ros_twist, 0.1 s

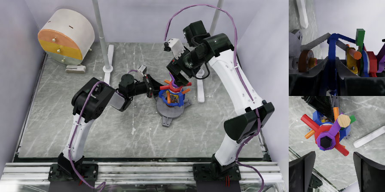R 325 -142 265, 28 33 -90, 80 -59 4, 73. L 355 -92 122, 28 -96 2, -1 2 100, 12. Camera -175 42 954, 51 -4 -86, -1 -100 4

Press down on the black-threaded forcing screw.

right_twist: {linear: {x: 0.005, y: 0.000, z: 0.000}, angular: {x: 0.00, y: 0.00, z: 0.00}}
right_gripper: {position: 0.074}
left_twist: {linear: {x: 0.000, y: 0.000, z: 0.000}, angular: {x: 0.00, y: 0.00, z: 0.00}}
left_gripper: {position: 0.000}
